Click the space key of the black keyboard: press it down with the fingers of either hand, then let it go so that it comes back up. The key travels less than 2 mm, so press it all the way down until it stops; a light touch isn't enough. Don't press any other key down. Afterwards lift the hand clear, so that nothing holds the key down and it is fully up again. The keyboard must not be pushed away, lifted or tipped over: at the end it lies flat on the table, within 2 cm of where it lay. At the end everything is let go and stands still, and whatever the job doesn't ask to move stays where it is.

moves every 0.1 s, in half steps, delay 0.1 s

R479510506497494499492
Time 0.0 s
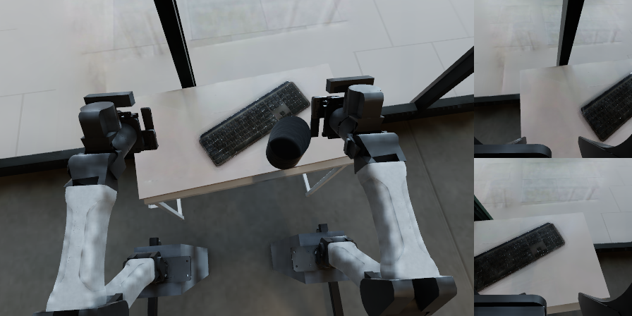C571 R557666337495566575599497510074 L434666327497567575599494508073

R454520512495490498492
R420542520487482496486
R398564529481476494488
R391580532476476492482
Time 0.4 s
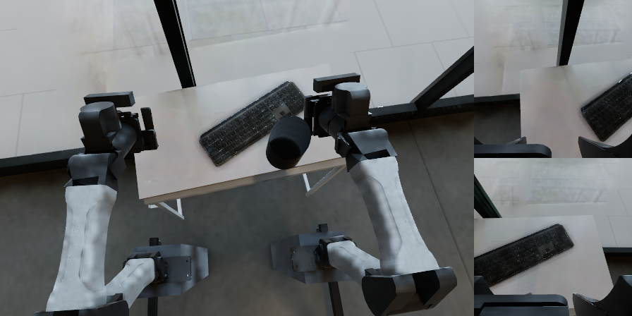C571 R548668339489567573598496519052 L434666327497567575599494508073

R392584530476476492492
R395584531479476490480
R396586530480476492492
R402596527479476490480
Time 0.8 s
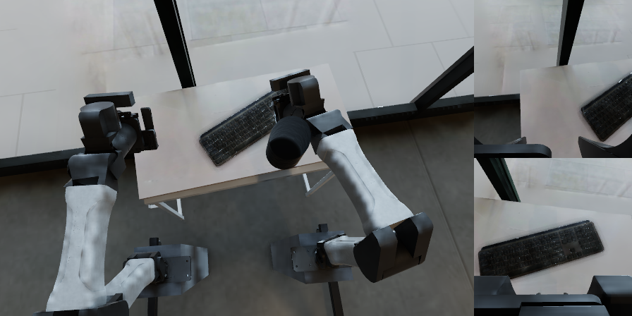C571 R528680344480575563593495535025 L434666327497567575599494508073

R405604525479474490493
R413616519478472491482
R420624515478470491494
R439624508478472491500
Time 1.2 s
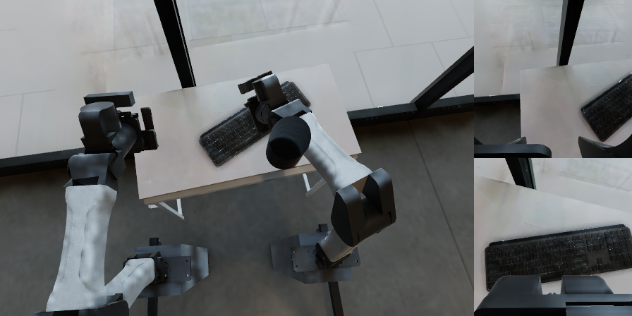C571 R513695349476582552588495547001 L434666327497567575599494508073

R453620501480474492500
R473604496486482494500
R483592493488488495500
R492576488491492496500
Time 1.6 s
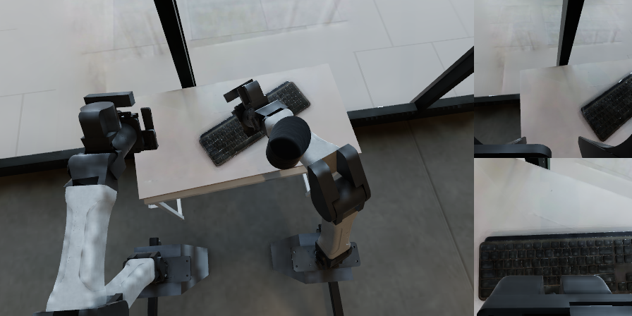C571 R505710352473585545583497556000 L434666327497567575599494508073

R499572480488494495500
R504554476488494495500
R506542472488496495500
R508542471488496495500
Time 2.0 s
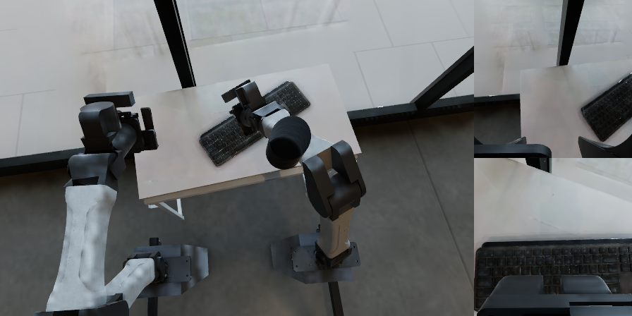C571 R504712354472584546582497557000 L434666327497567575599494508073

R508542471488496495500
R508542471488496495500
R508542471488496495500
R508542471488496495500
R505538475490496494500
R503528483494496496500
R502520490
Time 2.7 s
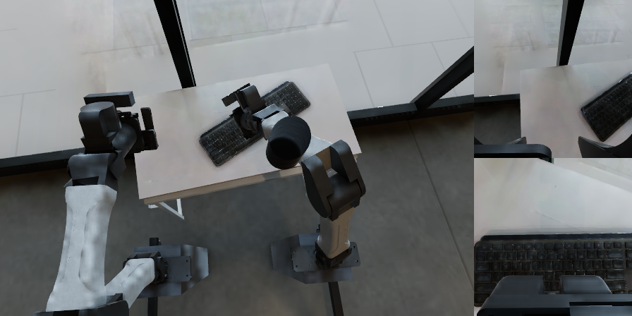C571 R504715351472586543581497558000 L434666327497567575599494508073

R504516494
R504512496
R504512496
R503512496
R503512496
R503512496
R504512496
R503512496
R503512496
R503512496
R503510496
R505522493494500496500
R506532490491500496500
R508542489490500494500
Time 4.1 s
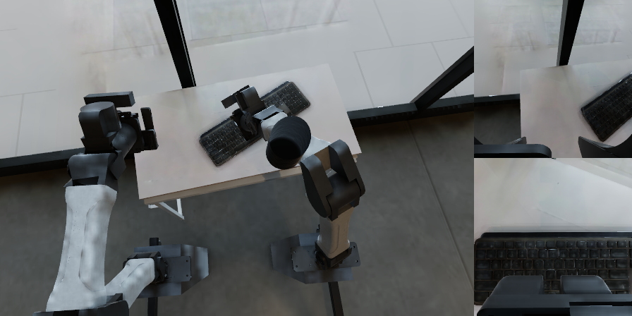C571 R504717351472586542581497559000 L434666327497567575599494508073

R509542487489500492500
R509540487490500494500
R510540488490500494500
R509540487490500494500
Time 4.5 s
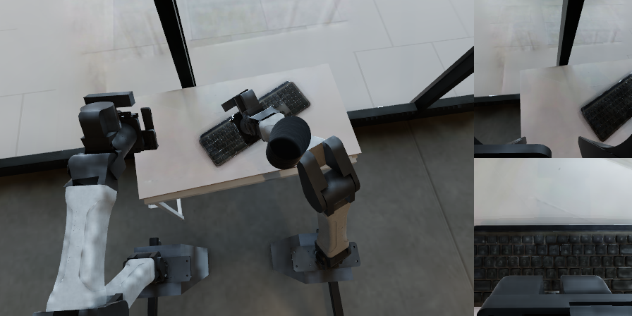C571 R505722349474589538581498559000 L434666327497567575599494508073

R509540487490500494500
R509540487490500494500
R510538488490500494500
R511544486490500494500
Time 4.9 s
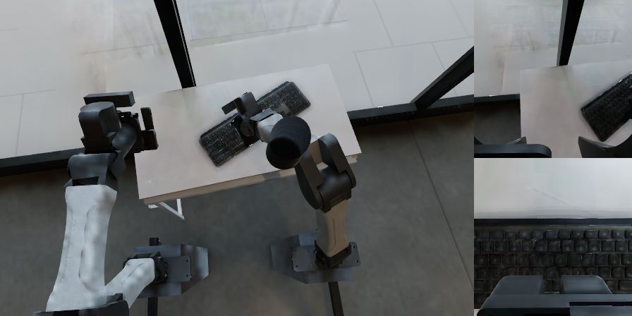C571 R505726348476590536581498559000 L434666327497567575599494508073

R512552485487500493500
R509540487490500494500
R506528490493500495500
R508528489493500495500
R508528489493500495500
R508530489493500495500
R508530489493500495500
R508530489493500495500
R508530489493500495500
R508530489493500495500
R508530489493500495500
R508530489493500495500
R508528489493500495500
R508530489493500495500
R508530489493500495500
R508528489493500495500
R505492493491500496500
R501456497490500494500
R500424500487500493530
R489398519496500496530
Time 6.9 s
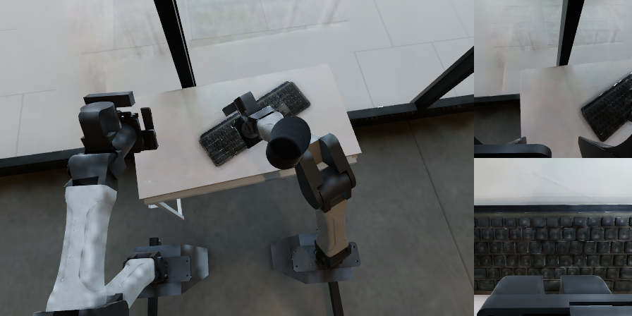C571 R508724344480594527581500559003 L434666327497567575599494508073

R488396521499500498540
R492404515499500498531
R496426509500500500534
R495442512503500501517
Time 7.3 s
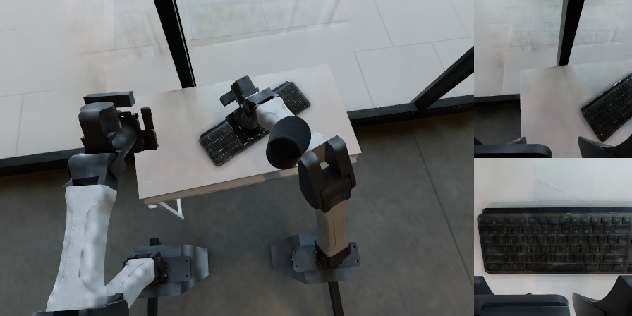C571 R508710344484596521581501559063 L434666327497566575599494508073

R495462512505500502505
R494472514
R492476515506500504500
R492476515505500502500
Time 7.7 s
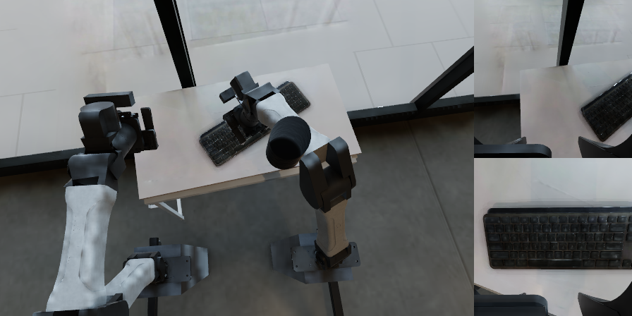C571 R508707343485597520581501559073 L434666327497566575599494508073

R492476515506500504500
R492478515506500504500
R493482513505500502500
R493482513505500502500
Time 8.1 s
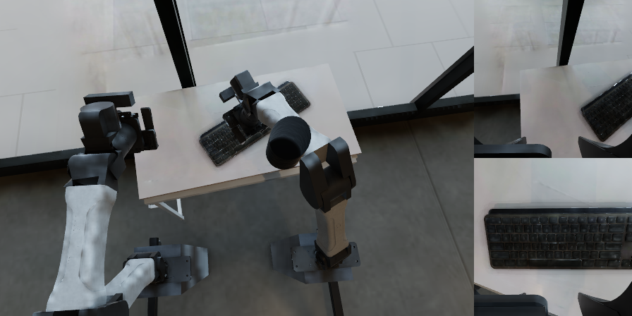C571 R508707344484597520581501559073 L434666327497566575599494508073

R493482513505500502500
R494482514505500502500
R493482513505500502500
R495484512
R497488508
R497488508
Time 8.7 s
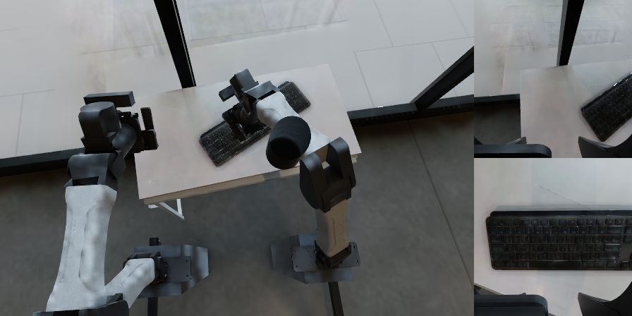C571 R508706344484596521580501559073 L434666327497566575599494508073

R497488508
R497488508
R497488508
R497490508
R498494505
hold
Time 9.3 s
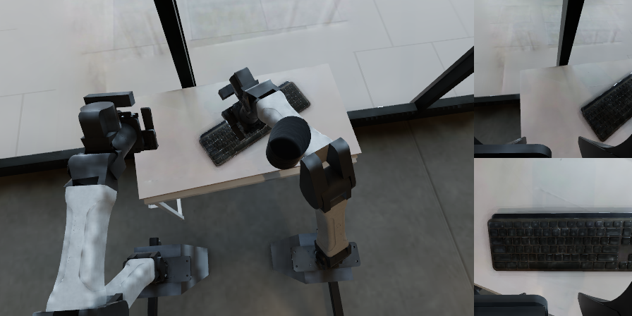C571 R507704345483596522580500559073 L434666327497566575599494508073

hold
hold
hold
hold
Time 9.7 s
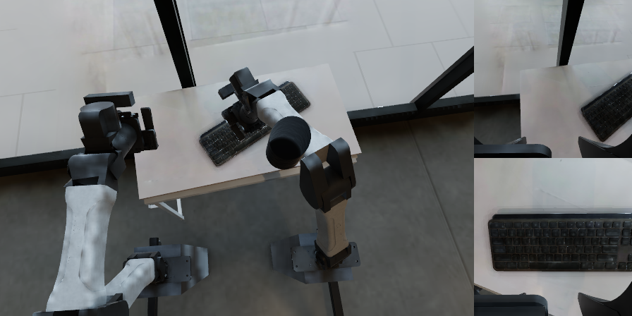C571 R507704345483596522580500559073 L434666327497566575599494508073

hold
hold
hold
hold
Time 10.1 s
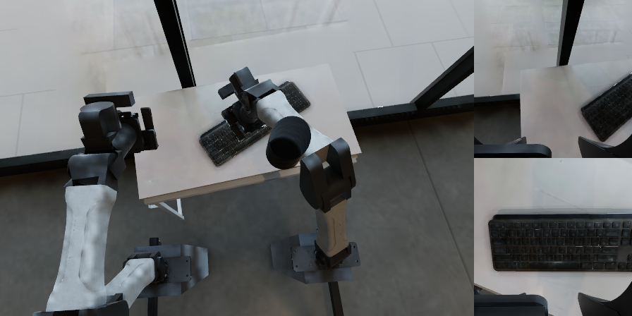C571 R507704345483596522580500559073 L434666327497566575599494508073

hold
hold
hold
hold
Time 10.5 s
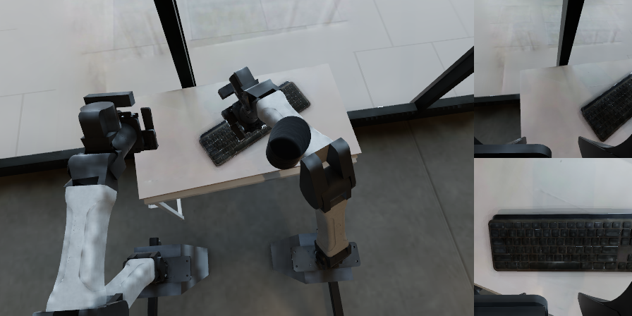C571 R507704345483596522580500559073 L434666327497566575599494508073

done
